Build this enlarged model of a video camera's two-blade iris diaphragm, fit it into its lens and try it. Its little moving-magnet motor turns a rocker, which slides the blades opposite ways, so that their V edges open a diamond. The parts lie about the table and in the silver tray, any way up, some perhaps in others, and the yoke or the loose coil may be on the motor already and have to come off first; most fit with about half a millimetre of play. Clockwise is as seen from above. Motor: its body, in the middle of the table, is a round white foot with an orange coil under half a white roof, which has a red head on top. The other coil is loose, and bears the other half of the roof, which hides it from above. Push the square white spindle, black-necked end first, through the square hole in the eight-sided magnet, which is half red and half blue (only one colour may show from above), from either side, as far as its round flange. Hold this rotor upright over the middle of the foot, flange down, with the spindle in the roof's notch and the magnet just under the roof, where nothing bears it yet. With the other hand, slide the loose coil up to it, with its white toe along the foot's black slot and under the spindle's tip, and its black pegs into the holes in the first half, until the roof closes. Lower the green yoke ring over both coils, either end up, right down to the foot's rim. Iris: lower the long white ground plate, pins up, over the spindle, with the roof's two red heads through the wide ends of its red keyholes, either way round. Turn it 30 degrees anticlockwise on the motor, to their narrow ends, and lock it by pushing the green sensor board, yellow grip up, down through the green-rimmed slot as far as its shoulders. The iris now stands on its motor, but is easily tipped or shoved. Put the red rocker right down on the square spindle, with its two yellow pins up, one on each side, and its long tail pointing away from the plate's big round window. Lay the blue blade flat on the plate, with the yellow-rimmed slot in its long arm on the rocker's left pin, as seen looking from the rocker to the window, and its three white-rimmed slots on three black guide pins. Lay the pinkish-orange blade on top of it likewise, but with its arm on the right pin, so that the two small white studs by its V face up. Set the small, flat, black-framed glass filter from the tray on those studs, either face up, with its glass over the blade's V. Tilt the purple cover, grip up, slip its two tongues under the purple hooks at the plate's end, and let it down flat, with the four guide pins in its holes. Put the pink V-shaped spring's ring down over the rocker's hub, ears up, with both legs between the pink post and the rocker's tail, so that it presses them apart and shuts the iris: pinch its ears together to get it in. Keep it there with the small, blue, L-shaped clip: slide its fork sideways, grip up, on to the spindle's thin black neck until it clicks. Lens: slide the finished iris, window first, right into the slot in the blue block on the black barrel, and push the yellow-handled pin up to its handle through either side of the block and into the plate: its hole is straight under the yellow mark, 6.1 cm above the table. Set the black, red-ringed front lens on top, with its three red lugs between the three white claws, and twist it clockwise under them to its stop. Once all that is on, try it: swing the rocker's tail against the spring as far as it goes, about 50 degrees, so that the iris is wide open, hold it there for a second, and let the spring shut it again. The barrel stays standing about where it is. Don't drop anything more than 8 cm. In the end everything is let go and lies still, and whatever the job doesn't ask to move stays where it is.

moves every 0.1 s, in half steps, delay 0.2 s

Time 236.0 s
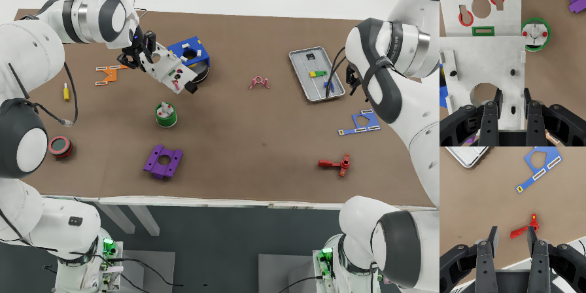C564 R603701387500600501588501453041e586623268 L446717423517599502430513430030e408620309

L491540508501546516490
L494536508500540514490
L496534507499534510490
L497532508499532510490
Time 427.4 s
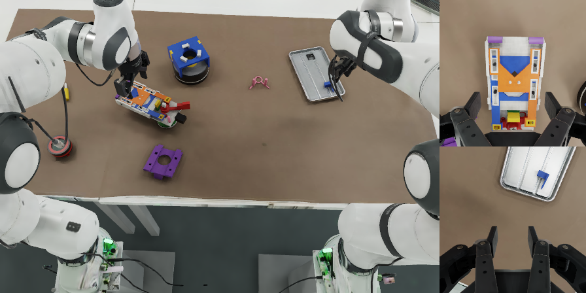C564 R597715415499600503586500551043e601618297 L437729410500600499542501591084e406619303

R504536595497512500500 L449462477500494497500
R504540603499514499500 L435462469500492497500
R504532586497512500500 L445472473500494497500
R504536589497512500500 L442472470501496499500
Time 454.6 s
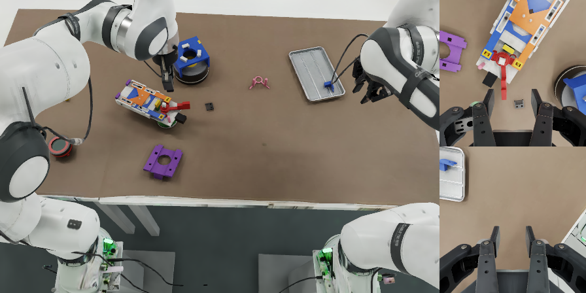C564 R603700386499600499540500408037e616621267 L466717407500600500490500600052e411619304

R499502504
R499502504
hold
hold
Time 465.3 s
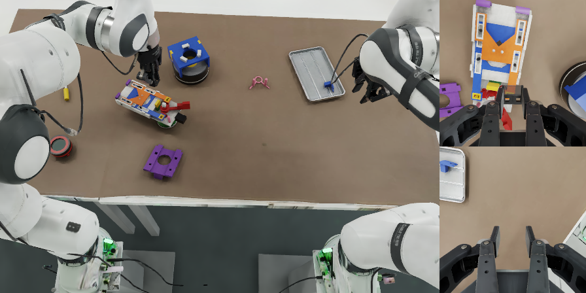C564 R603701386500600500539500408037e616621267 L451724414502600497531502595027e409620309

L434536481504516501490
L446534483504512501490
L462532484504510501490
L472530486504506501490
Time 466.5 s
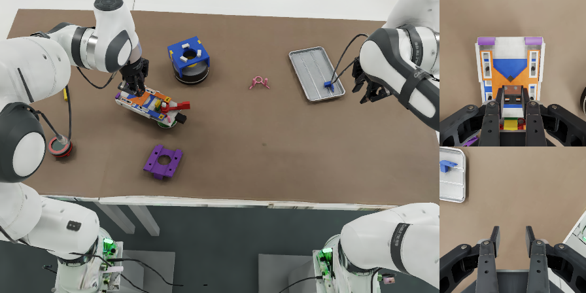C564 R603701386500600500539500408037e616621267 L438735411502600498545501589027e407619308

L489514497
L489510497
L489510497
L489508497
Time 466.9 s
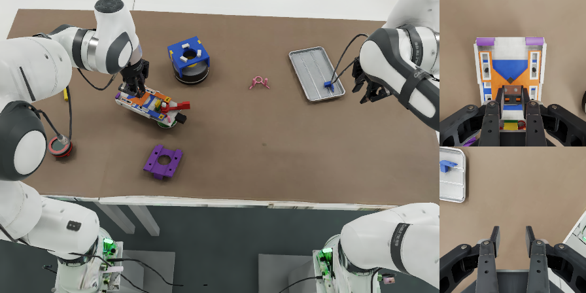C564 R603701386500600500539500408037e616621267 L438737411502600498545501589027e407620309

L494506497
L497502497
hold
L504496499
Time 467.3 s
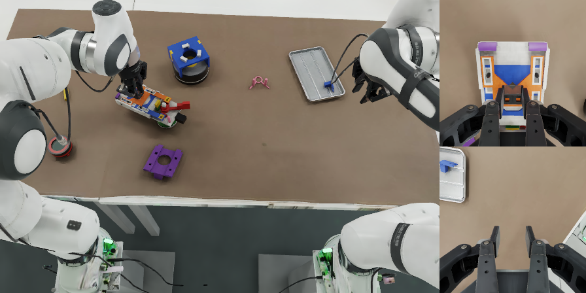C564 R603701386500600500539500408037e616621267 L437738411503600498544500590027e407620309

L501496499
L500496500
L499496499
L499496499
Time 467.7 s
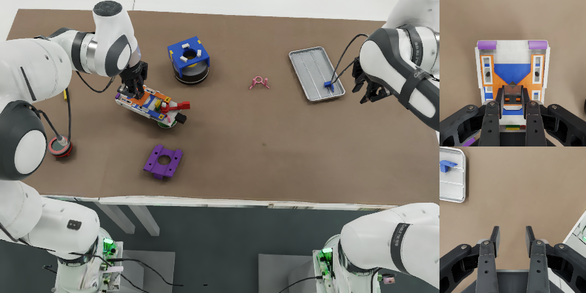C564 R603701386500600500539500408037e616621267 L437738411502600498545500589027e407620309

L500496500
L500496500
L500496500
hold
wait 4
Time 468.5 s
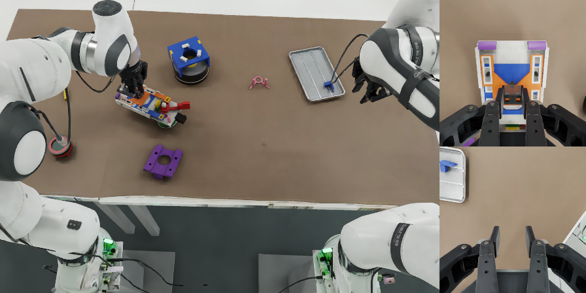C564 R603701386500600500539500408037e616621267 L437738411503600499544500590027e407619308

L499504499
L499506499
L499508499499500499490
L497510500
L497512500499500496490
L497514500
L499514501
L499516501
L500516503
L501516504
L501514504
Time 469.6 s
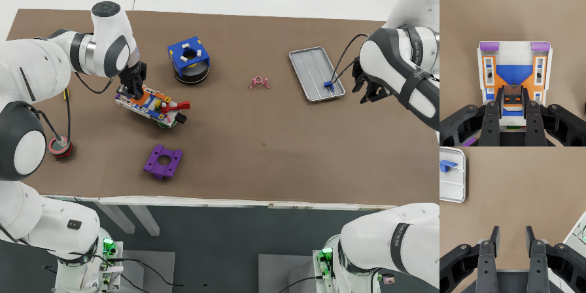C564 R603701386500600500539500408037e616621267 L437739411503600498544500590027e407619308

L501512504
L503512506
L503510506
L500510506
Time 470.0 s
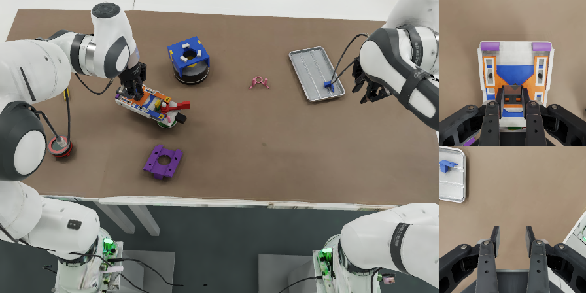C564 R603701386500600500539500408037e616621267 L437739410503600498544500590027e407619308

L500510506
L499506504
L500504503
hold
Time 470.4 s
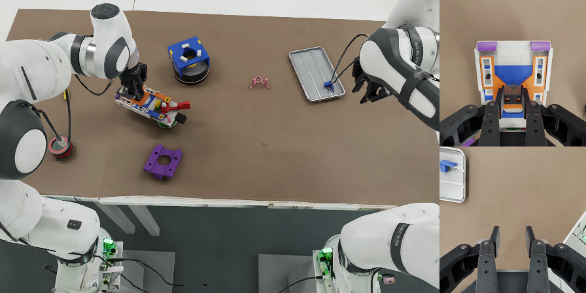C564 R603701386500600500539500408037e616621267 L437740411504600499545499590027e407620309

hold
hold
hold
L501498501499500501514
L501498501499500501512
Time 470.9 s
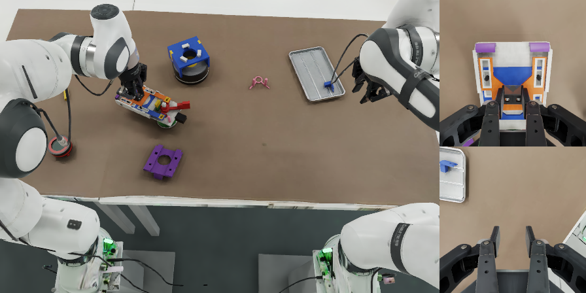C564 R603701386500600500539500408037e616621267 L437741411504600499544499590027e407620309

L501498501499500501512
L500498500499500501507
hold
hold
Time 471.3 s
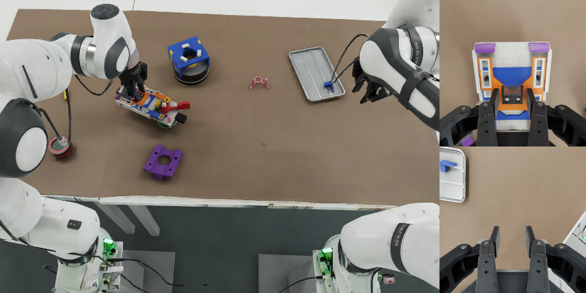C564 R603701386500600500539500408037e616621267 L437741411504600499544499590039e407620310

hold
hold
hold
hold
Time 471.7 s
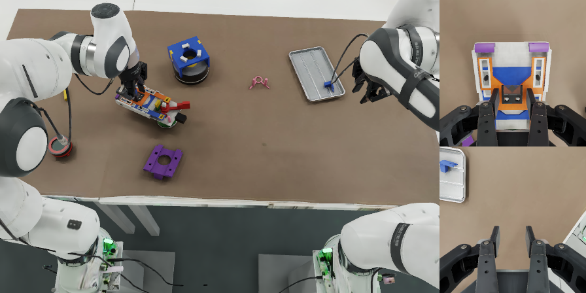C564 R603701386500600500539500408037e616621267 L437741411504600498545500590039e407620310

hold
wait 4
R473508493504494499515 L500494500
R446516486507488499515 L500486500
R419524479508484497515 L499474501
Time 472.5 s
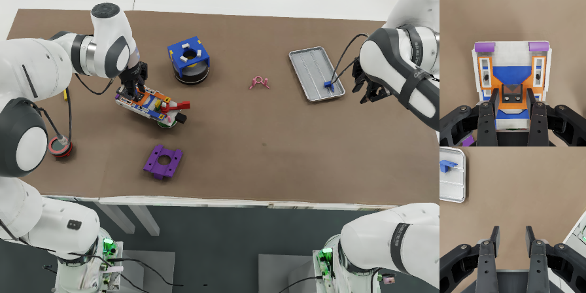C564 R602701386500600500539500408037e616621267 L437741411504600498545500589039e407620310

R404530474513482499500 L497464500
R400532470514484500500 L496456499
R427524472513490501500 L496462496
R428522467513492501500 L496458493
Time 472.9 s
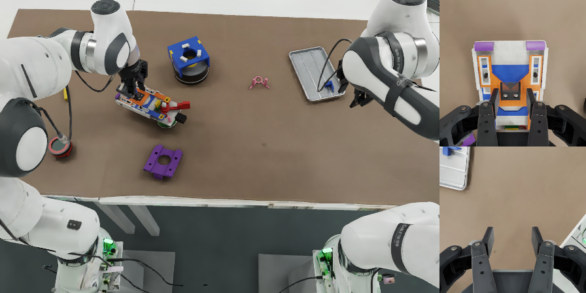C564 R592703385503600501547500412052e615621267 L437738412504600497545501589039e407620310

R424520466514492503500 L494456491
R412522463517490503500 L494452491
R429518466514492503500 L494458491
R428518464516492501500 L484456487503496500500
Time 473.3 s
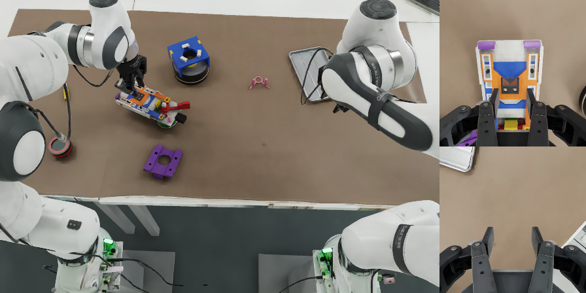C564 R581707383504600504554501416052e615621267 L437733412504600497545501589039e407619308

R425518464514490503500 L473452482501494501500
R415522463516490501500 L465448476501492501500
R431518467514492503500 L469454477503492503500
R429520466514492503500 L456454473504490501500
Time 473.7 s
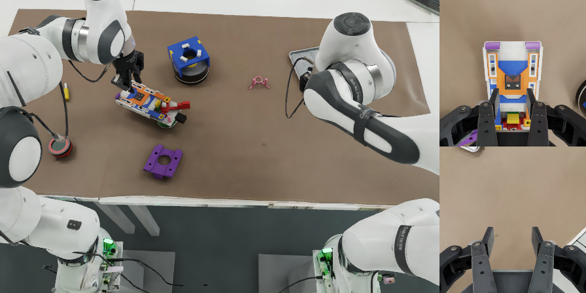C564 R570709380506599509560503420052e615621266 L435728411504600497544501590039e406619304

R425520467513490501500 L444456466503490503500
R415524466513490501500 L427456457503488503500
R431520473511492503500 L435466460504490504500
R427524474510492501500 L434468456504490504500
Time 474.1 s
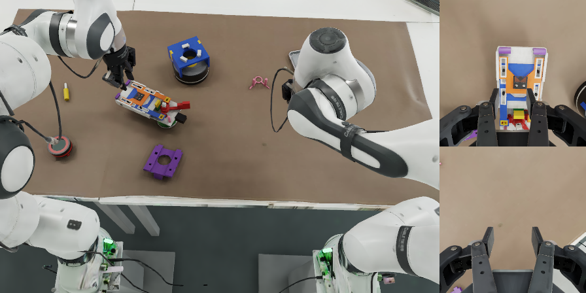C564 R559712376507599514566506425052e614621266 L430721409504600497540501591039e404618299

R422528476510492501500 L429468452504490504500
R412532474511490500500 L422466447504490504500
R428528479508492500500 L434474456504492504500
R427528480510492499500 L432474455504492504500
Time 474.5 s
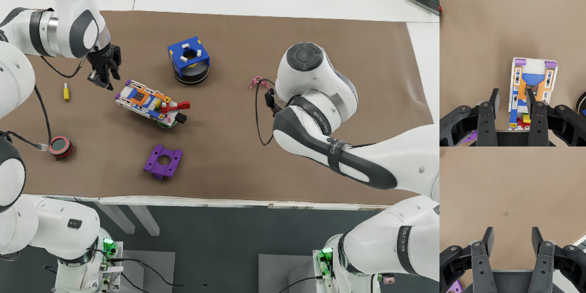C564 R548714372507598518571508430052e613621266 L421716405504600497536502593039e403618292

R422524484510490499500 L429474452504492504500
R411522484511488497500 L422472447504492504500
R428516490510492496500 L436476456506494503500
R425518490510490496500e467492532 L436476453506496503500
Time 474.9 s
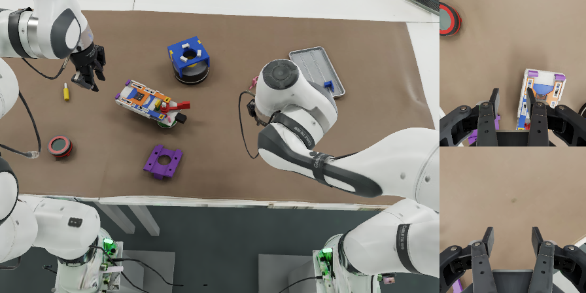C564 R537718368507597521576508435052e610620269 L412712401503600497530502595039e401619285

R419520490511490494500e463492537 L434476453504496504500
R411522490514488494500 L427474449504496504500
R429516497513492496500 L441478457
R426518497511492497500 L446480460504498501500
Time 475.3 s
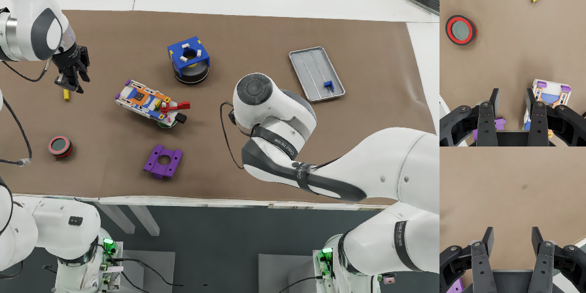C564 R526721364509597524580507441052e606619274 L403708396502600498526502597039e400620279

R424518500511490497500 L451482462504498501500
R412522497513488496500 L449484460503498503500
R428518498511492497500 L458488466
R422522496510492496500 L462488467504500504500
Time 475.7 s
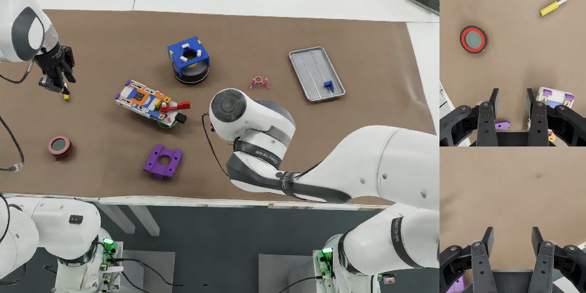C564 R515724361510595528584507447052e600618279 L395704392502600498522502597039e400621274

R418522497510490496500 L465490470504500504500
R410524494511488494500 L465488470
R428520496509492494500 L472492472503500503500
R426522494509492494500 L479496476
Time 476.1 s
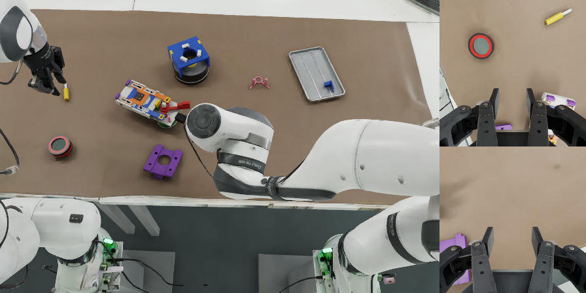C564 R504727359511594533588506453052e594618287 L390702390501600498520502598039e400621272

R422524496509490494500 L487498482
R412526491510490493500 L492500483503504503500
R428522490509492494500 L493502484503504503500
R422528487507492493500 L493502484503504503500
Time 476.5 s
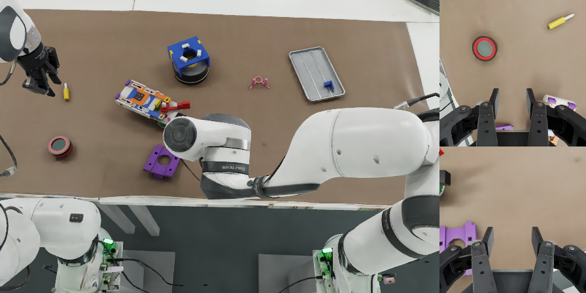C564 R493731357512592537591504460052e588620296 L388701388502600498519502598039e400622271

R417530487510490493500 L494500486
R411532487510490493500 L496500490
R427528486509492494500 L500500494
R434530490507494496500
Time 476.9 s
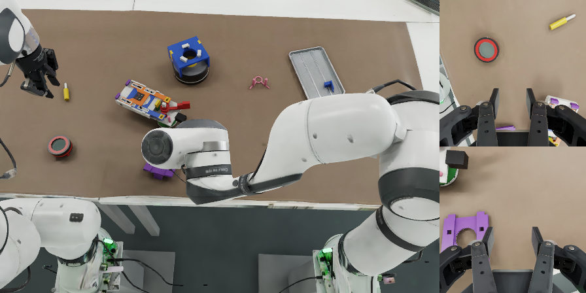C564 R483734355514591540594501465052e580623306 L387701387501600498520502598039e400622269

R443526497508494497500 L501502504
R448522501510494496500 L499502507
R453520501511496497500 L499502507
R462516501510498499500 L499502507
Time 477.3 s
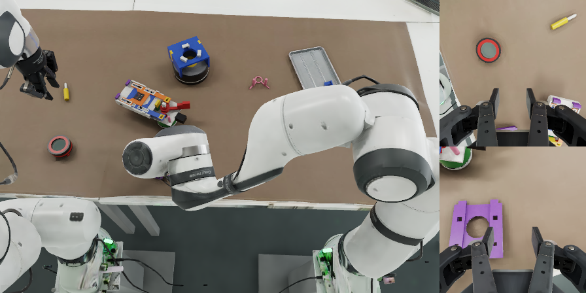C564 R474739353515590541595498470052e573628314 L387701385500600499521501598039e401623267

R470516504510498499500 L499502507
R479514507510498499500 L499502504
R482514510511498500500 L499502504
R483514508511498500500 L499502504
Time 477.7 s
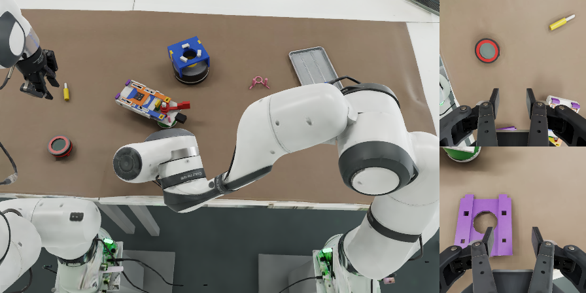C564 R470742353515590542596496472052e568632317 L387701386500600500521500598039e401623267

R483516508511498500500
R483514508510498501500
R484510507510500501500
R486504506510500501500
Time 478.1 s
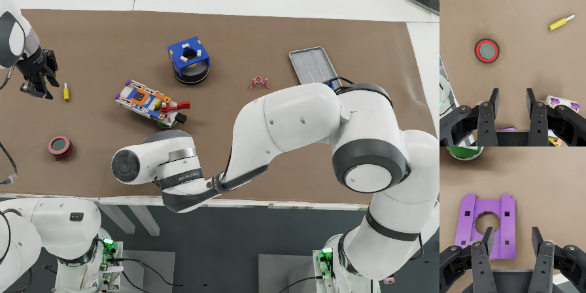C564 R469744354516589543596495474052e567633319 L387701386500600500521500598039e401623267

R487500504510500501500
R490498504510500501500
R492498503510500501500 L499496501
R492498503510500501500 L499496501
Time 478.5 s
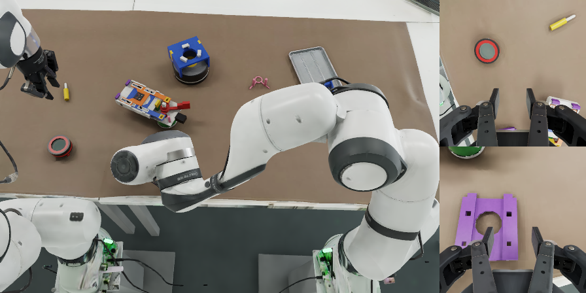C564 R468746354516589543597495474052e566634319 L387702386500600499521501598039e401623268

R493498501507500501500 L500496500
R494498500
hold
hold
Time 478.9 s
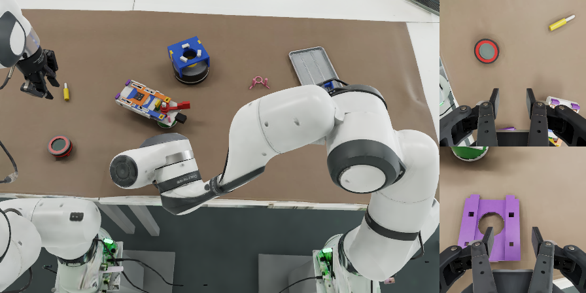C564 R467745354515588546597496475052e565634319 L387702387500600499520501598039e401623268

hold
hold
hold
hold
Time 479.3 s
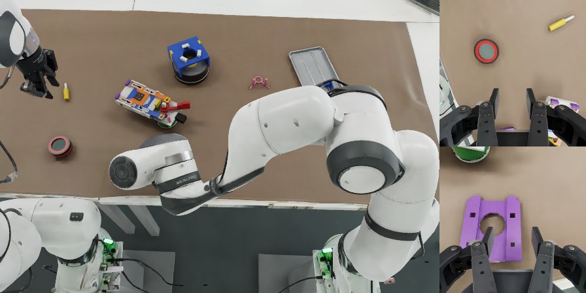C564 R467745355515587547597497474052e565635319 L387701387500600500520500598039e401623268

hold
R504514507
R506528514
R507538518
R507542518
R503534511
R501528510
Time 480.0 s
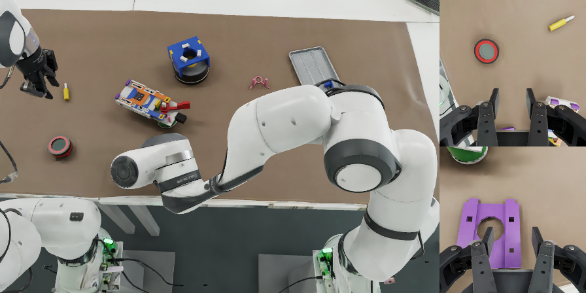C564 R468748357517587547596496474052e564636320 L387701387500600499520501598039e401623268

R501520507
R501516507
R501518507
R501518507
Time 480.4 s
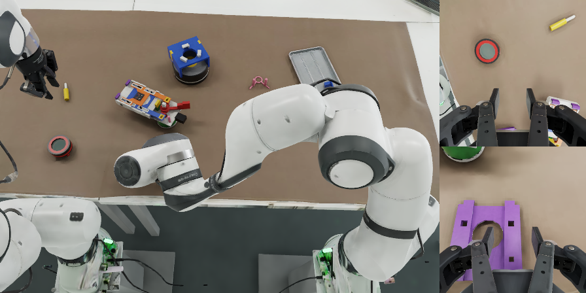C564 R469752359517587547596495474052e563637321 L387702386500600499520501598039e401623268

R501522507
R501518504
R501512501
R500506500
